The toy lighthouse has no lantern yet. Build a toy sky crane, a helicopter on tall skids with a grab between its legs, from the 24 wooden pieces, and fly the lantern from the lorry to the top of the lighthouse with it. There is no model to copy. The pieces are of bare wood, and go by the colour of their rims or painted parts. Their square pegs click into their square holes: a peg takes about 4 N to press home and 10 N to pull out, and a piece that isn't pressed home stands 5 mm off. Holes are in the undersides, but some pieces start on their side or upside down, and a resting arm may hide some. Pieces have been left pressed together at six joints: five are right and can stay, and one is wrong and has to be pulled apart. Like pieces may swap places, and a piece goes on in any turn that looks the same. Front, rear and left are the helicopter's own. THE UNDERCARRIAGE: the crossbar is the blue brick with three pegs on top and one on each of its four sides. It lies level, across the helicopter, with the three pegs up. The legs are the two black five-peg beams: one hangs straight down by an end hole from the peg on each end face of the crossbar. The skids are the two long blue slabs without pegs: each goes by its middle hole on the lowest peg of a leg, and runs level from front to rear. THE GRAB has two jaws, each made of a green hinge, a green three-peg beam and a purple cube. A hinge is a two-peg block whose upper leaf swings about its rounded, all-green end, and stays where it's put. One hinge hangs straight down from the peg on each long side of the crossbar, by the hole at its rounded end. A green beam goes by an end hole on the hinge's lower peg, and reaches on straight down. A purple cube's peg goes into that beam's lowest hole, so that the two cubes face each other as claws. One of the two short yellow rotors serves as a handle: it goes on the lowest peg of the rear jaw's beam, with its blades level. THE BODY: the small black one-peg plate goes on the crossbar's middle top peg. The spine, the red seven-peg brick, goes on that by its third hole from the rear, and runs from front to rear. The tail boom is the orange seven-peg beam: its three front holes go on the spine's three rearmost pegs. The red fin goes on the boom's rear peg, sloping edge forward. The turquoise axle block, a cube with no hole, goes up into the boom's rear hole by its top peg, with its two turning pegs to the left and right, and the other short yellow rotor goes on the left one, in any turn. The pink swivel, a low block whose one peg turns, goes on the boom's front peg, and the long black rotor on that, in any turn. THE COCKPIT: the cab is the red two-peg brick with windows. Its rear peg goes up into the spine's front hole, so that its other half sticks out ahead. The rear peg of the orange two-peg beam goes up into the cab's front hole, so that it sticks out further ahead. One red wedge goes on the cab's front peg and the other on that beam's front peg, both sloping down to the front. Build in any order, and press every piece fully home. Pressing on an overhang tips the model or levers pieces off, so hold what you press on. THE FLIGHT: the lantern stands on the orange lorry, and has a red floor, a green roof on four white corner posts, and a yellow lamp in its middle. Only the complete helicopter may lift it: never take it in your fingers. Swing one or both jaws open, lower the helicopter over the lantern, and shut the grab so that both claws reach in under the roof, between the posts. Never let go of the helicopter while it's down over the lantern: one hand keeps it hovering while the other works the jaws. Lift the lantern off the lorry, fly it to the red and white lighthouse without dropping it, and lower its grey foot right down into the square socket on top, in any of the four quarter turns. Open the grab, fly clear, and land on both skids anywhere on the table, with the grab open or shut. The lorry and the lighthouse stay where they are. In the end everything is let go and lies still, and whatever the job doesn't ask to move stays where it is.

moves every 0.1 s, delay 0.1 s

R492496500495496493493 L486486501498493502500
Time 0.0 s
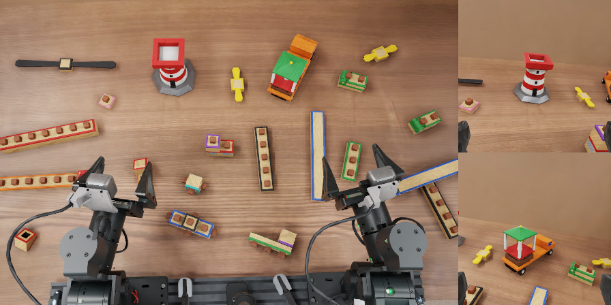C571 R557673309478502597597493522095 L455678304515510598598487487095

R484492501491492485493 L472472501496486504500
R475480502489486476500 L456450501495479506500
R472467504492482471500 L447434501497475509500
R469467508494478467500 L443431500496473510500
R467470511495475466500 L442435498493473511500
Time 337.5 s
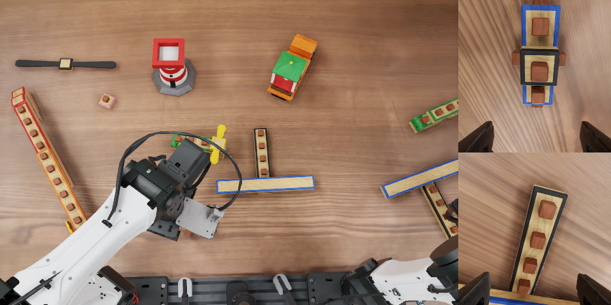C571 R628706287494600503414496449061 L474700281499600504465503406061

R502499487498515496500
R501498492499507497500
R501498493499504497500
R500498494499503497500
R500498494499502497500
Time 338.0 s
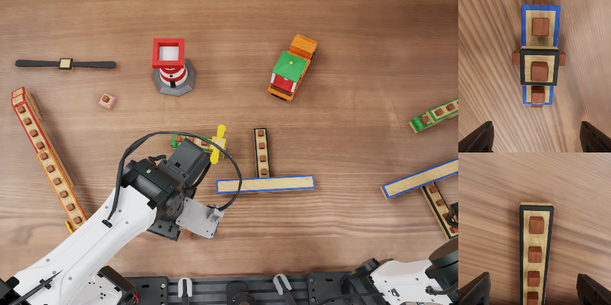C571 R629707284495600503407496463061 L474700281499600504465503406061

R500498495499501497500
R501499496
R500500498
hold
hold
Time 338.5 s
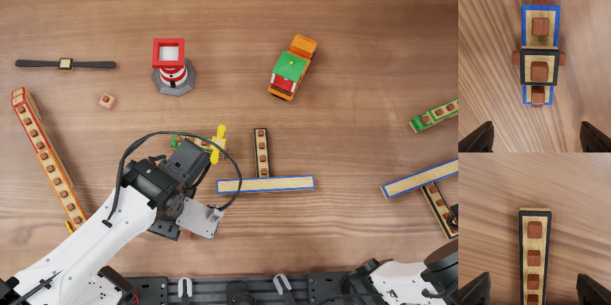C571 R629706283498600502406499465061 L474700281499600504465503406061

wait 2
R500511500501501501500 L499511500500502500500
R501522499 L498522500500503500500
R498528498 L499528500
R496530499499501504500 L499527501
R494529500499500505500 L499524501
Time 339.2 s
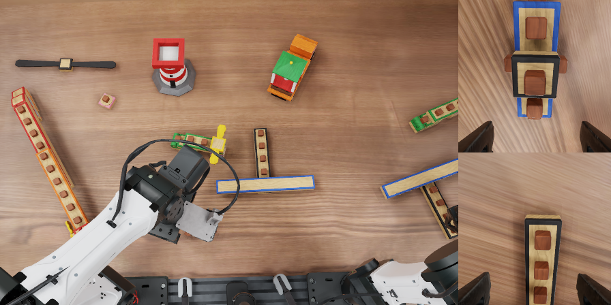C571 R630711283501600504406503466061 L474707281499600504465503406061

R494527501499500505500 L499522501
R494522501499500505500 L500518501
R494520501499500504500 L500516501
R494516501499499504500 L500511501
R494513501499499504500 L500508501
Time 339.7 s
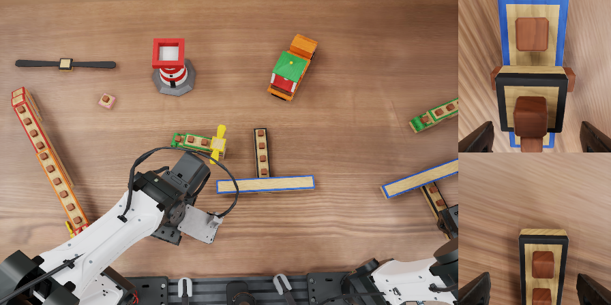C571 R630718282501600504406502466061 L474714280499600503465503406061

R495510501499499504500 L500505502
R495509501499499504500 L501504503
R495508501499499504500 L501504502
R495508501499499504500 L501504503
R495508501499499504500 L501503503
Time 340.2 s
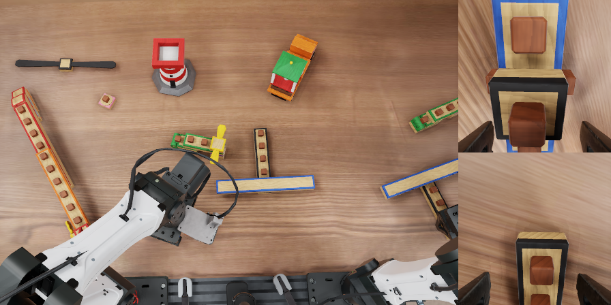C571 R630720282500600503406501466061 L474715280499600503465503406061

R496506501500499503500 L500502501
R498502501500500502460 L500501501500501500460
R498501501501500501460 L500501501500500500460
R499501501501500501460 L499501501500500500461
R499500501501500501470 L499500500499500500470
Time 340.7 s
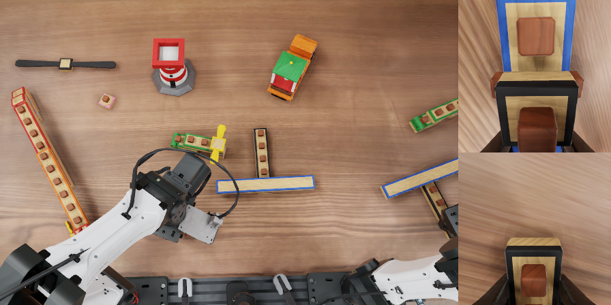C571 R629721282498600502406498466031 L474716281499600503463503407031

R499500501500500500470 L499500500500500500470
R499500501500500500470 L499500500500500501470
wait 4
R499491502500499500490 L501491501500500500490
R499481502500498500490 L502482502500499499490
R498474509502491499490 L509472511503497493490
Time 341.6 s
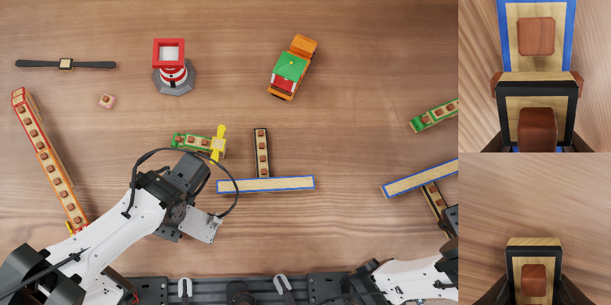C571 R628721282496600502406497466031 L473715280498600501463500407031

R504467518506485496490 L520463525508494486490
R506466531510474492490 L531456542513490477490
R503469538513466492490 L537454550515487470490
R495474541513459493490 L538454556517486465490
R493476543514456493490 L537451559517486463490
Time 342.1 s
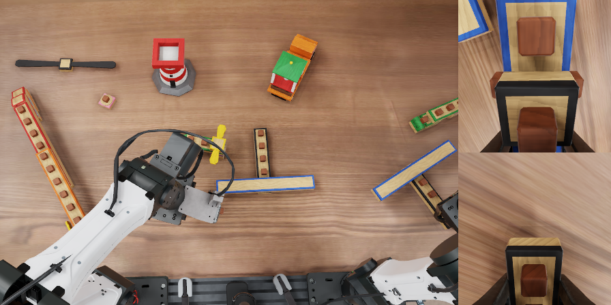C571 R623716289493600504418497444031 L479706292515598514475517405031

R491475543515454492490 L532452559518488462490
R490473544516453491490 L528452559519490462490
R489472544518453490490 L523455547517494466490
R487472544518453490490 L520461532513497471490
R484471542518453490490 L523471510505500480490
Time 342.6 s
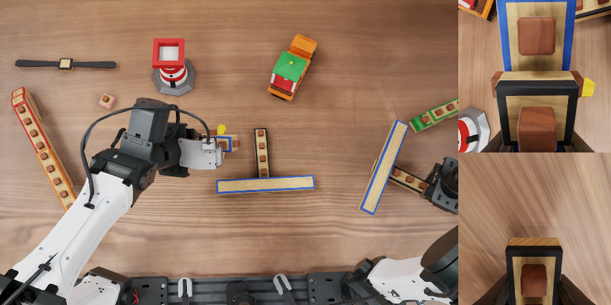C571 R613713302490599513461508408031 L487691319548573548504553415031

R482471542518452490490 L525476497500501486490
R481470541520453489490 L520482494499501490490
R480469541521453489490 L516483497501501492490
R477468538521453489490 L511483499501501493490
R474468537521453489490 L509485499501502494490
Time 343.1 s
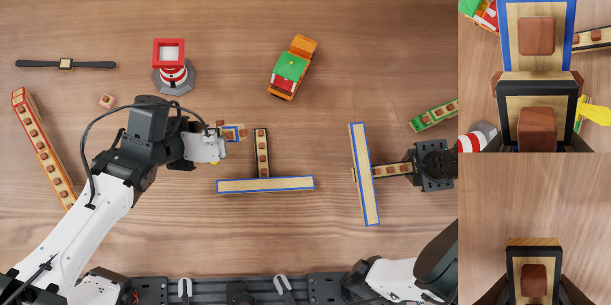C571 R601709314484596522519525405031 L491688321554567550511554416031

R473467537522453489490 L509485499502502495490
R472465536523454489490 L509485499502502495490
R470465533524454489490 L508485499502501495490
R468464531525455489490 L505486501502501496490
R466463529526455489490 L503489502502501497490
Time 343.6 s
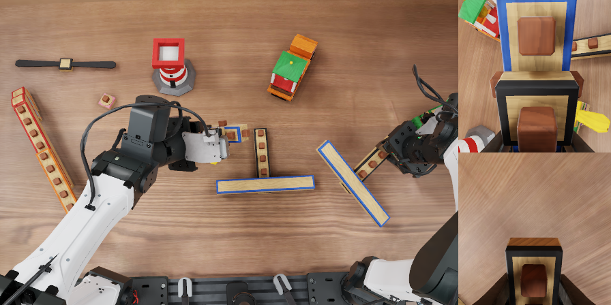C571 R586704323476593528568537437031 L493686320557566549512553416031

R465463528527455489490 L502492502
R464463525527455490490 L501495502
R462463523527455490490 L500496502
R461461521529456490490 L499498502
R460460520531456491490 L499499502
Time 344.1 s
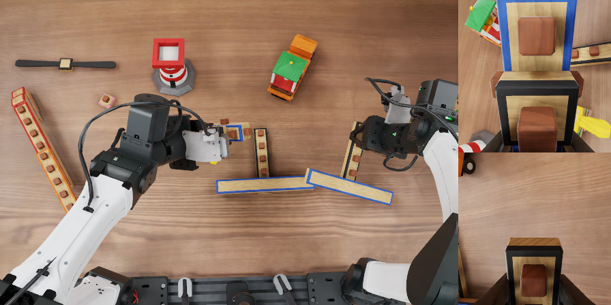C571 R570699327466588533592539493031 L494684320559564550512554416031

R460459517531457491490
R458460513531457492490
R458459511532457492490
R457458510533457493490
R457457508534458494490
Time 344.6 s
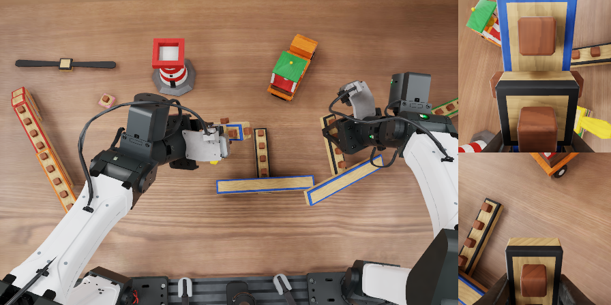C571 R553693327453582534582526551031 L494684320559564550512554417031

R457457506535458495490
R457456502536459496490
R456455500537459497490
R456455496537460498490
R457455494538460498490
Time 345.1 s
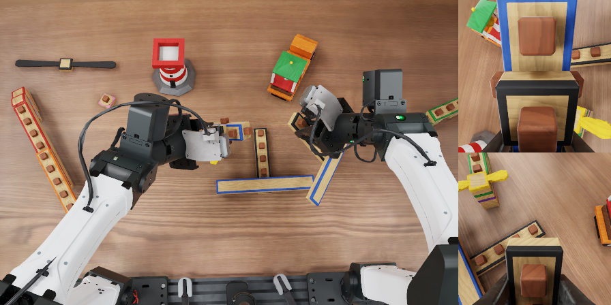C571 R537687325440574531545499589031 L494684320559564550512554417031

R459455492538461499490
R460455491538462501490
R464457490536466502490
R467458490534469503490
R479463495526479503490
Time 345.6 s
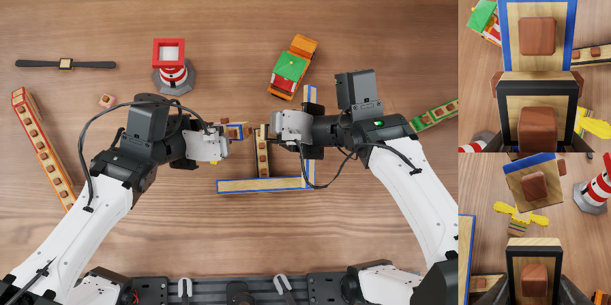C571 R522681318428565523500467594031 L494684320559564550512554417031

R488467500519487504490
R494470504515493504490
R495471504512495504490
R496472505511497504490
R496472504510497504490
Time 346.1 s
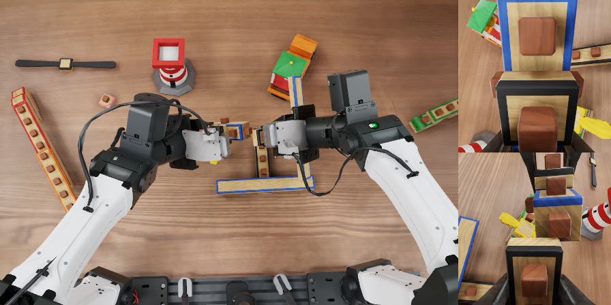C571 R519679317425562521488456589031 L494684320559563550512554417031

R496474503509497504490 L500502499
R495478502507497504490 L499505498
R495483499504497504490 L497507498
R495488498502498504490 L496508499498498502490
R495493497500498504490 L497508498498498502490
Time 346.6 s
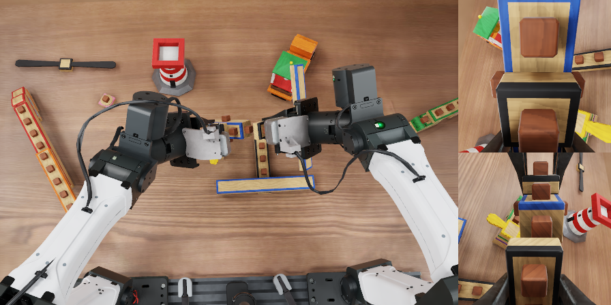C571 R519673318423559525488448585031 L494682321560562551513555418031

R501508500497501499490 L498507497
R504516502496503496490 L498507497
R505516503496503495490 L499506497
R505516503496503495490 L500505497
R504515502496503496490 L500503498
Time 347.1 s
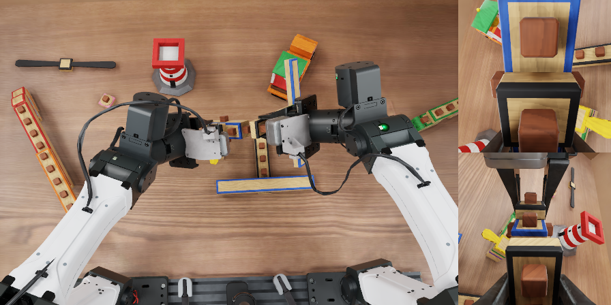C571 R517669318420555524488446583031 L494683321558563551513555418031

R503511501497502497490 L500502499
R502508499498501498490 L501501499
R501506498
R501505498
R500504498
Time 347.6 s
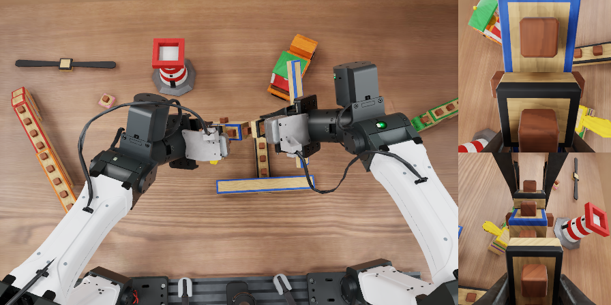C571 R518671319422558525488447584031 L494684321558564551513555417031

R500504498
R500502498
hold
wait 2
L504498500500500501490
L507496499499499502490
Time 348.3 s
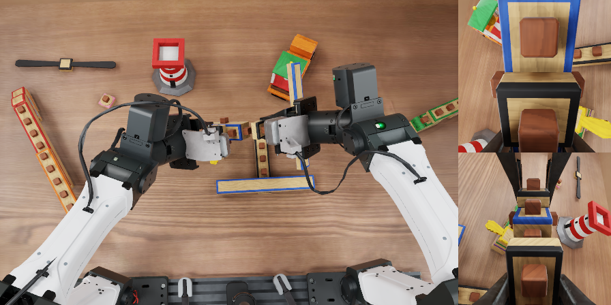C571 R518672318422558524488448585031 L494684320558564551513554417031

L507495500
L505490504
L503487507503498500490
L503486507503499500490
L503485508504499499490
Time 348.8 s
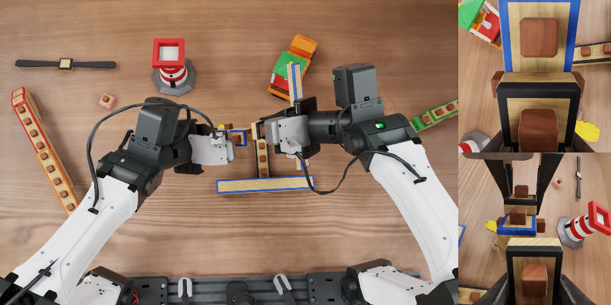C571 R518673318422558524488448585031 L496686318556567548512551415031

L503484509504499499490
L504483508504499499490
L505482508504500498490
L505485506504500499490
L503489505
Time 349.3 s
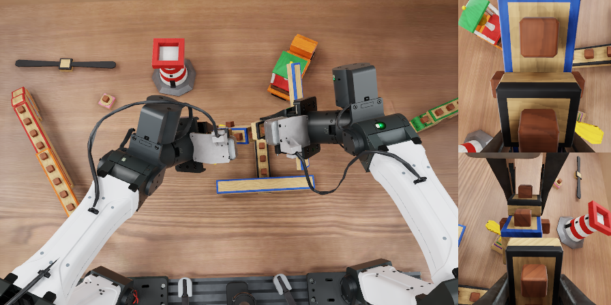C571 R518673318422558524488448585031 L496685319556567549512552415031

L502489505
L501489505
L502489505
L502489505
L501491504
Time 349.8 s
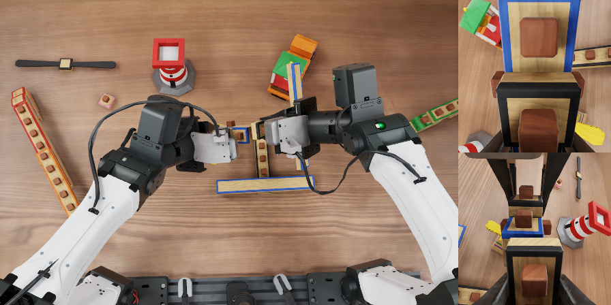C571 R518673318422558524488448585031 L497684319556567550512553416031

L501494502
L502495502
L502495501
L502496501
L502496501
L502496500
L502496500
L502496500
L502497500
L502497500
L502497500
L502497500
L502497500
L501497500
L501498500
L499497501
L497497502500500499490
L497498502
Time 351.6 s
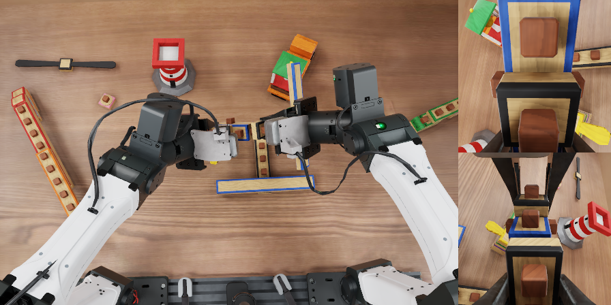C571 R518672318422558524488448585031 L497683320555566551512554417031

L499498501
L499498501
hold
hold
hold
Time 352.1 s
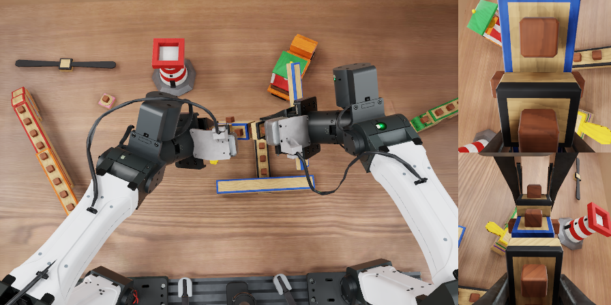C571 R518672318422558524488448585031 L496682320555566551512554417031

hold
L500502498
L500502498
L500502498
R501502501 L498503500
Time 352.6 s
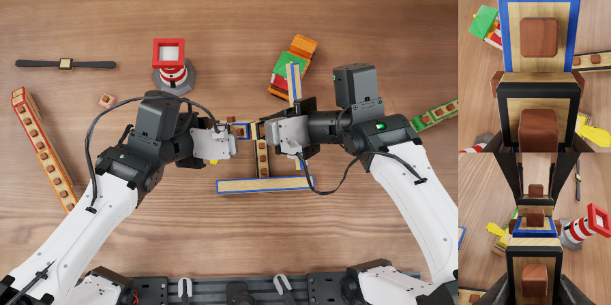C571 R518672318422557524487448585031 L497681320557565550512554416031

R501502502 L497504501
R501502502 L497504501
R500504500 L508492496501502498490
R499506499498500499490 L520480491502505495490
R497512497497499498490 L533464482504513488490
R495517495495498497490 L546447472505521481490
R495516495495498498490 L543449473505521481490
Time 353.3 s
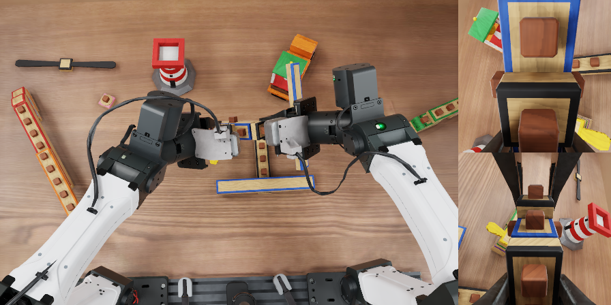C571 R518672318422558524487448585031 L498681320557565550512554416031

R495516495496498498490 L541451474505521482490
R495516495496498498490 L541451474506521482490
R495516495496498498490 L541450474506521482490
R497509497498499499490 L523470486504511490490
R499503499500499500490 L505489498502502498490
R500499500500500500490 L495498503502498502490
R501496501501500501490 L486506507501494505490
R501496501 L486506506501494505490
R501496501 L489505505501495505490
R501496500 L489505505501495505490
R501496500 L489505505501495505490
R500496500 L489505505501495505490
R500497500 L489505505501495505490
R500497500 L490505504501495505490
R500497500 L490505504501495504490
R500497500 L490505504501496504490
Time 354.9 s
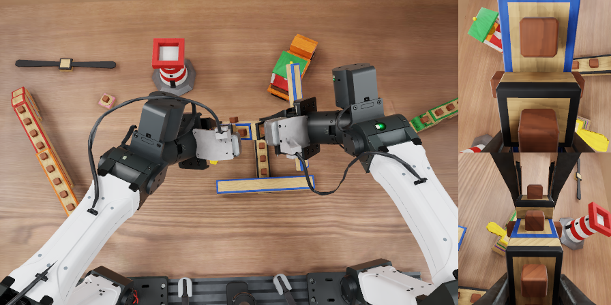C571 R518672318422558524488448585031 L498681319557565550513553416031

R500497500 L491505504500496504490
R500497500 L492506504500496503490
R500497500 L492506504500496503490
R500497500 L492506504500496503490
R500497500501500500519 L492506504500496503490
R500497500501500500519 L492506504499496503490
R500497501501500500516 L492506504499496503490
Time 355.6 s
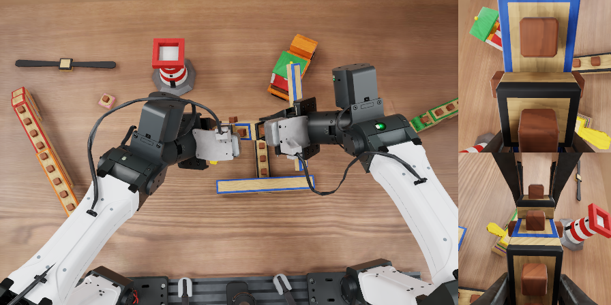C571 R518672317422557523487448584040 L496681320554566553513555418031

R501498501 L502503497
R501498501 L509501493498504497490
R501498501 L510501493498505496490
R509494499 L509501493498505496490
R518490497500502500500 L508502493498504497490
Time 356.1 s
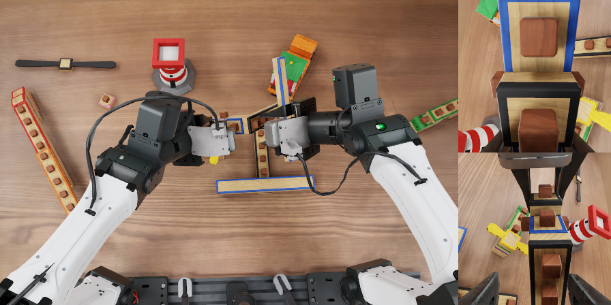C571 R518672317422558523487449585048 L494682322549567556515556419031

R525482497501501500500 L493497500495494496490
R526475497503500500500 L478492507492483495490
R521479501500501500500 L462484512489471492490
R516485504495504499500 L453471518491463490490
R506500509485509497500 L448459521494458489490
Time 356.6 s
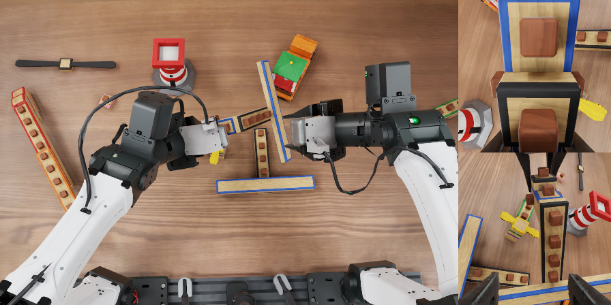C571 R529667314424561523490455589048 L488684321544573552530543415031

R500514514476514495500 L445454519495455488490
R497529517468521492500 L442456513495454488490
R495534517464526490500 L441459509496453488490
R496535516463530488500 L441459504497452488490
R497535517464533487500 L440459500498452488490
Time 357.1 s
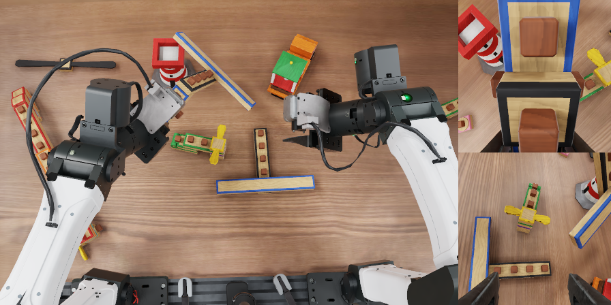C571 R528671318432571516506484598048 L469672323522577559576524439031

R498536516465535485513 L441459495500452489490
R498537516467536484513 L442460492502453489490
R498537515469538482506 L448462489504457491490
R498538515471539481500 L453465488504460492490
R498538514475541480500 L467472493505472496490
